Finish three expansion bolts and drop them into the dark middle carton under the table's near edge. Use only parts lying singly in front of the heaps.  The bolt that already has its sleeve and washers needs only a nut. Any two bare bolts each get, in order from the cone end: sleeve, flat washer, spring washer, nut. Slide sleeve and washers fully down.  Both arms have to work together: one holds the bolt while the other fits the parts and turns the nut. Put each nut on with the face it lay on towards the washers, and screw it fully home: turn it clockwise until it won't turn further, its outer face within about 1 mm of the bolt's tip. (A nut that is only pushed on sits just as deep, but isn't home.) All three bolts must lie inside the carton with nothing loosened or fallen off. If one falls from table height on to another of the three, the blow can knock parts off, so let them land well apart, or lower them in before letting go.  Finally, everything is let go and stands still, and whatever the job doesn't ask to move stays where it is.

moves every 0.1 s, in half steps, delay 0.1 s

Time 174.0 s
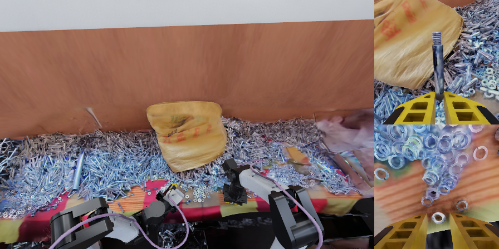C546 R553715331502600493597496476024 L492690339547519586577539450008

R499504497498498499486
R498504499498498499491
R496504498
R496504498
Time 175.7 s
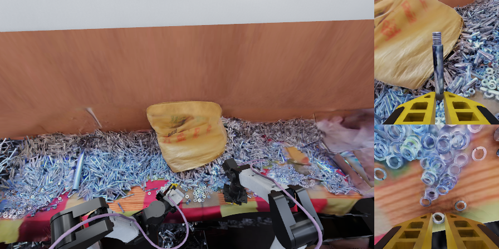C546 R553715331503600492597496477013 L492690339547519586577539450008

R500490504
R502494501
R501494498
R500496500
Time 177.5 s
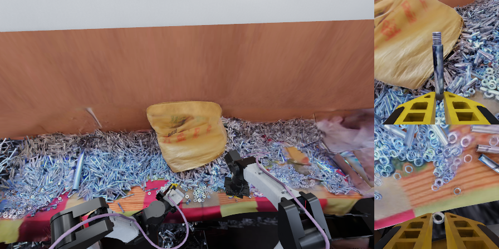C546 R552699335498600497598501479013 L492690339547519586577539450008

R463390484495470522490
R439428485492470518500
R424458489492472518500
R413480495491474516500
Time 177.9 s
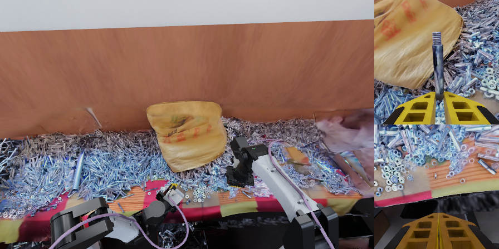C546 R547680336488599502599512490000 L492690339547519586577539450008

R500500500500500500500
R500500500500500500500
R510502498
R496500500
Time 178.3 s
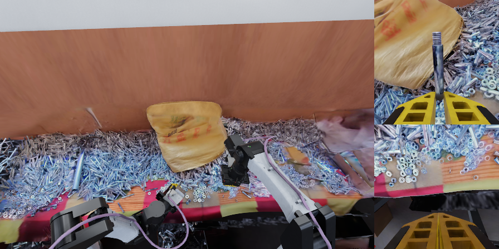C546 R542677336484599499599515494000 L492690339547519586577539450008

R495502502
R496502505
R496502505
R499518506500498496500
R503536508497500492500
R509566510490502487500
R514594513486504483500
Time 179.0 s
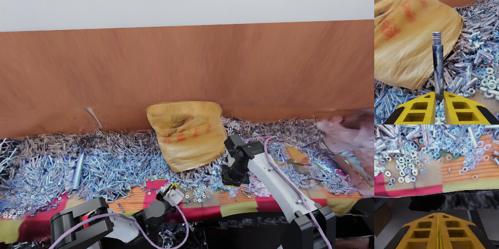C546 R542678336485599499599515494000 L492690339547519586577539450008

R518610514483504480500
R520612515485504478500
R520602515489504480500
R518590514490504483500
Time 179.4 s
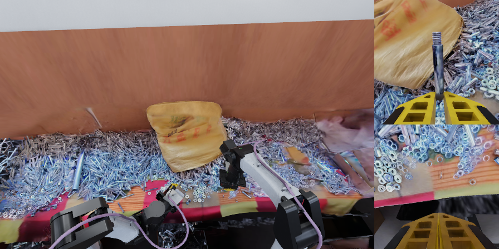C546 R544691337493599491599506491000 L492690339547519586577539450007

R515574511491502485500
R512566507494502489500
R512558503496502489500
R511554500495502491500
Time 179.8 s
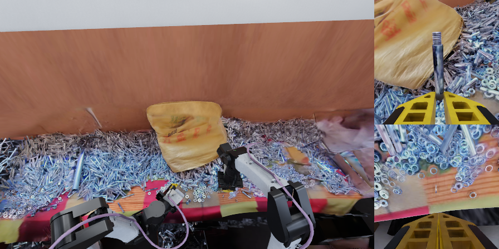C546 R545700339498599489600501490000 L492690339547519586577539450007

R509552499494500493500
R508548497494500493500
R509544495494500493500
R509542493494500493500
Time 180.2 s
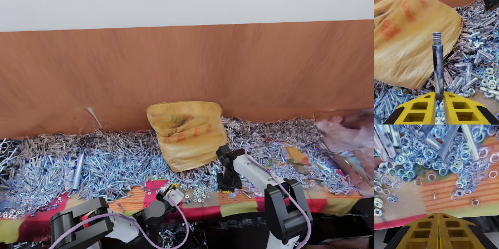C546 R545704340499599489599500490000 L492690339547519586577539450007

R509544493496500494500
R508544491493500495500
R508538492493500495500
R507532494493500495500
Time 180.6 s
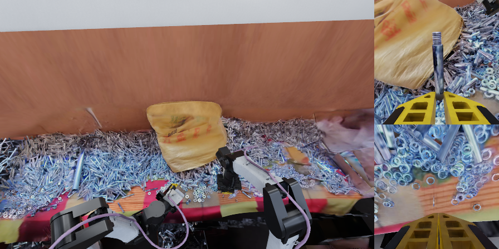C546 R546707340500599489599499490000 L492690339547519586577539450007

R508528492493500495500
R508526491493500495500
R508526491493500495500
R508526491493500495500
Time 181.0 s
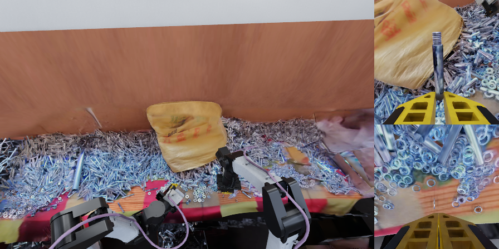C546 R546707340500599489599499490000 L492690339547519586577539450007

R508522491493500495500
R507514494
R503504499
hold
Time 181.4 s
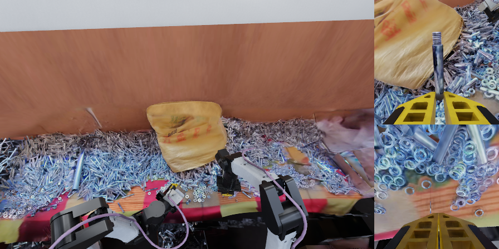C546 R546710339502599486599497490000 L492690339547519586577539450007

hold
R501508498
R501516498
R499520497
R496520498
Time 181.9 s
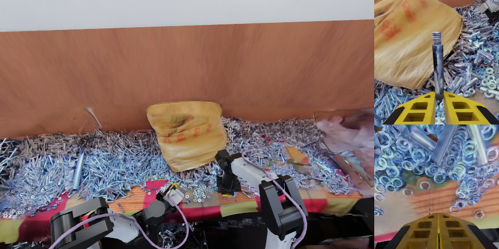C546 R547712338502599486599497490000 L492690339547519586577539450007

R490512502
R486506503
R481502503
R479500504
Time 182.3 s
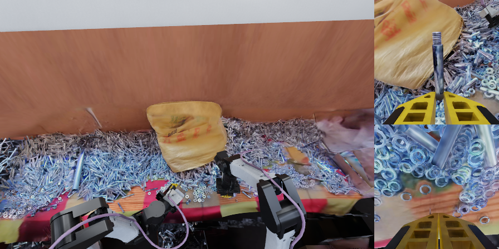C546 R546714338502599486599496490000 L492690339547519586577539450007

R478498506502500501525
R477496508504502502525
R481492509504502502516
R486492512
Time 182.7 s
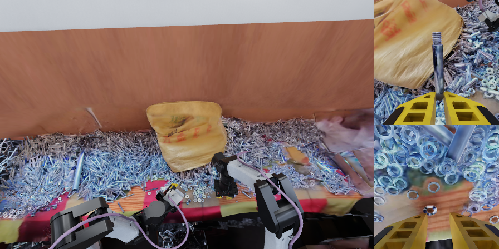C546 R544715337503599485599496490024 L492690339547519586577539450007

R490492513
R491492511
R491492511
R491492511
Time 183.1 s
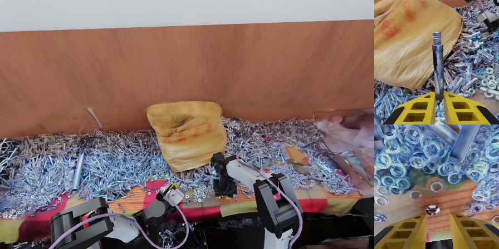C546 R543715337503599485599496489024 L492690339547519586577539450007

R492492509
R497496503
hold
hold
